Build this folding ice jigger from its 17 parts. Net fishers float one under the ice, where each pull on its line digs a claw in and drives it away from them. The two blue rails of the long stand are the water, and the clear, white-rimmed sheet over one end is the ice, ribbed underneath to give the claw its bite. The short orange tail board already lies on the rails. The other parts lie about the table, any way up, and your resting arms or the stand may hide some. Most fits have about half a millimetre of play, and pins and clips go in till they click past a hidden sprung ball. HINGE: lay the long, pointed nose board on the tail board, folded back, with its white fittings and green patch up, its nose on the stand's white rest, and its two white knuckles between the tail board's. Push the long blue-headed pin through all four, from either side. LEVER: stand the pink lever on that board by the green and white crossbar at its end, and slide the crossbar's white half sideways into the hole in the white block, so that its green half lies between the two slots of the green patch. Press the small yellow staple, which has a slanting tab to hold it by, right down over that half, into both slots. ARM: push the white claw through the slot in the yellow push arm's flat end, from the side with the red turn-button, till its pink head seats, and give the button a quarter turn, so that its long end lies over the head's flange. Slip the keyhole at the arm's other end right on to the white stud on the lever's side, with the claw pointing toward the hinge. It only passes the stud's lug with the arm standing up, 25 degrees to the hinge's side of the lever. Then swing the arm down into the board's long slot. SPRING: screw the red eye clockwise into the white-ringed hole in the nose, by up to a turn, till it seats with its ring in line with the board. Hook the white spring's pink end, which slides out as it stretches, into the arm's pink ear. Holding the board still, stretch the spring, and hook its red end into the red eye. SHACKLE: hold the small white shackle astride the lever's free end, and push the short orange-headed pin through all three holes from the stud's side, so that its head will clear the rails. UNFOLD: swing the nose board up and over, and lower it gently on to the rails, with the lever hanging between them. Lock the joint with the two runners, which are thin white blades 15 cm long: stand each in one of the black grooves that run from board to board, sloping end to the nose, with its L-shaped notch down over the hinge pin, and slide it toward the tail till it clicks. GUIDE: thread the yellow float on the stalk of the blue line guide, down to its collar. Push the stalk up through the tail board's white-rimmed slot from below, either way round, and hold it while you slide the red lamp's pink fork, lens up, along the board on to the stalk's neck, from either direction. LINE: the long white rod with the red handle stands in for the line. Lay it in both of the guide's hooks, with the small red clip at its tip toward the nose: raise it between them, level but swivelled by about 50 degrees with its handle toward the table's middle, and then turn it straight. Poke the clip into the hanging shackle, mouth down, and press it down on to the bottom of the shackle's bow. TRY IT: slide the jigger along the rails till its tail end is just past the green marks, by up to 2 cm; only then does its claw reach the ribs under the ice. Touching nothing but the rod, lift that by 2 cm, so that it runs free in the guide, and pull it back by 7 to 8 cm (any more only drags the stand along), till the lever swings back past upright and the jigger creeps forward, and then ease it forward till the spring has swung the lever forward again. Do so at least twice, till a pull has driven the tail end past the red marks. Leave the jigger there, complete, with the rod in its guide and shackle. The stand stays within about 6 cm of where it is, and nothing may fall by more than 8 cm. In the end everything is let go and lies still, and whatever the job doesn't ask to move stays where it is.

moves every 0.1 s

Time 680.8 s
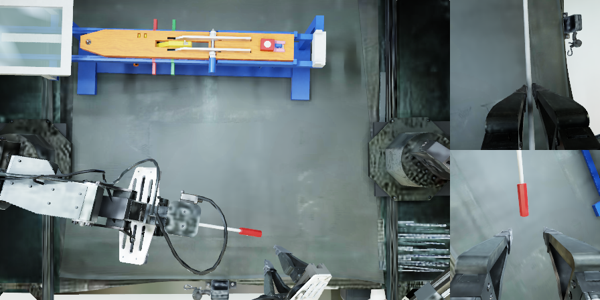C588 R523670204462574556545462581034 L475662222533590471487474404005

R497498502 L511498504494504501496
R497499502 L511500503495503502496
L511502503496503502496
L511503503496503502496
L511504503496502502496
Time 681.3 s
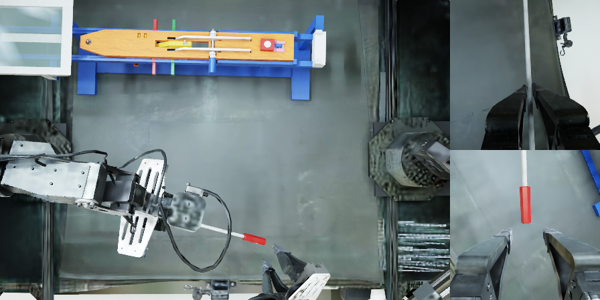C588 R523670204462574556546462580034 L477658223532587464481469407005

L511503504496502502496
L509506502497502502496
L508508501498500502496
L507509500499500503496
L506510500499499503496
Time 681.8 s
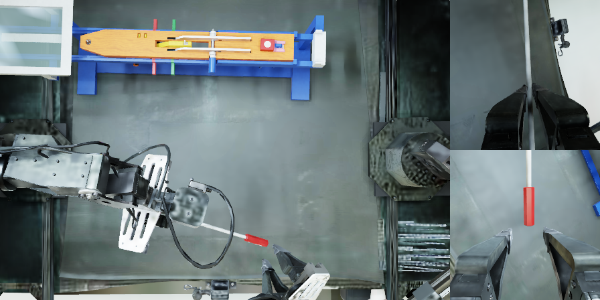C588 R523670204462574556546463580034 L478657224532587462479467408005

L506509499
L506510500
L505507500
L504504500
L502501501
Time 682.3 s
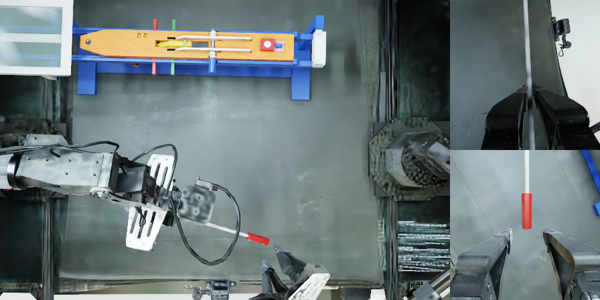C588 R523670204462574556546463580034 L479659224530587461480466408005

hold
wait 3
R497506505
R495512509
R495515512502501500500
R497515512
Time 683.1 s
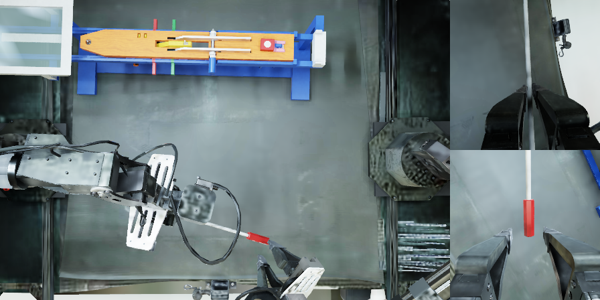C588 R520672206461573556547464580034 L479659224531587461480466408005

R499514509
R499513508
R499512508
R500510507
R500510507
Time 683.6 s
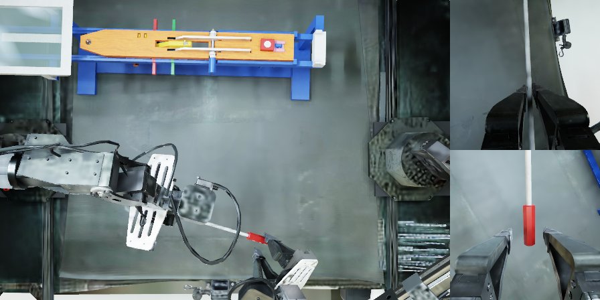C588 R519675209461573556547463580034 L479659224531587461480466408005

R500510508
R502510506
R502507504
R503506503
R503505502
R503505503
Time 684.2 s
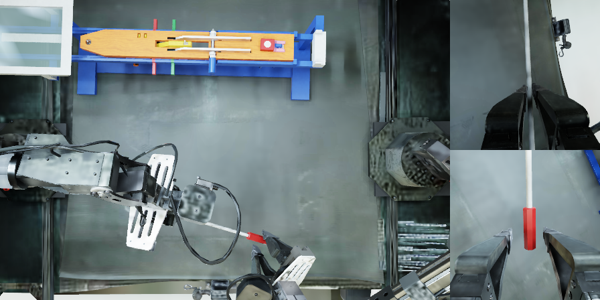C588 R518677210461573556547463580034 L479659224531587461480466408005

R503505503
R502503502
R502502501
hold
hold
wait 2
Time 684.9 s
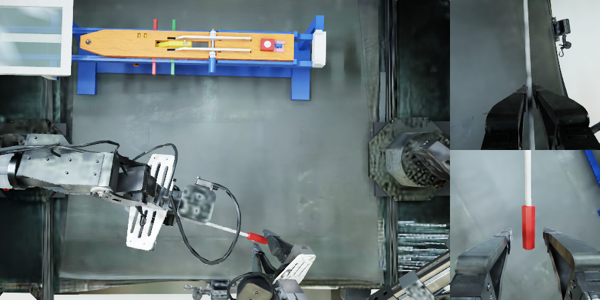C588 R519678210462573557547462580034 L479659224531587461480466408005

R500500500500501500466
R500500500500501500466
R500500500500500500481
R500500499500500500489
R500500499500500500489
R500500500500500500489
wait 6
L500500500500501500520
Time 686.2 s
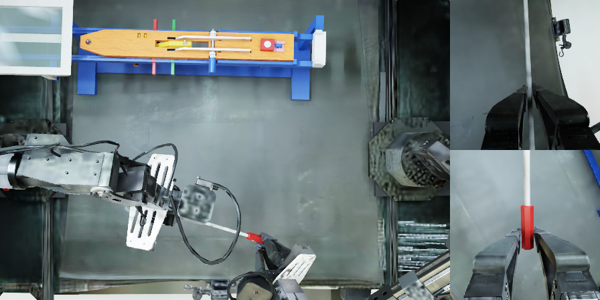C588 R519678210462573557547462579013 L479659224531587461480466408007

L500500499500500500520
L500501500500500500514
hold
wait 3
L497491504
L494481509
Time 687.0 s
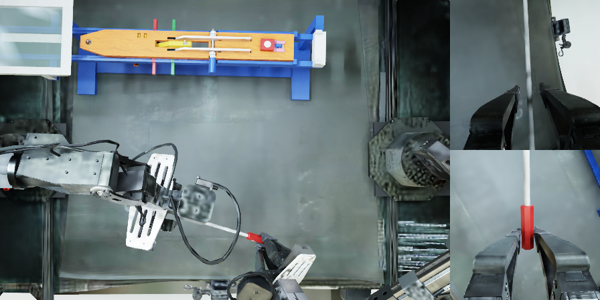C588 R519678210462573557547462579013 L479659224530587461480466408023

L491472513
L490468515
L494478510
L497488504
L499495501
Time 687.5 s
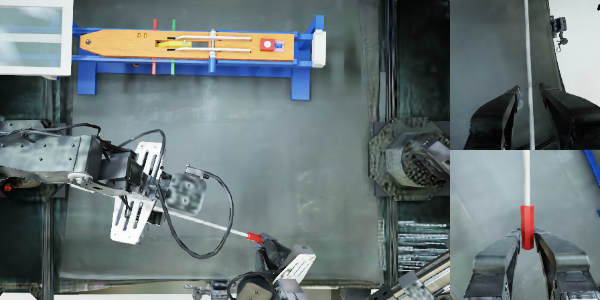C588 R519678210462573557547462579013 L476651229530587461481466408023

L499496500
L499496500
L498497500
L500497500
L500497499
L500499500
